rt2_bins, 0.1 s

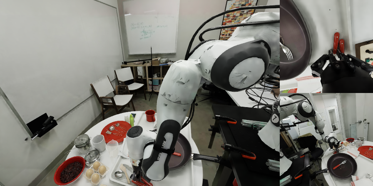R 573 161 17, -1 -1 -100, 28 96 -1, 24. Camera 400 492 712, 33 -83 -44, -94 -33 -8

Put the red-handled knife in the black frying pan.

0 125 128 132 126 129 126 186
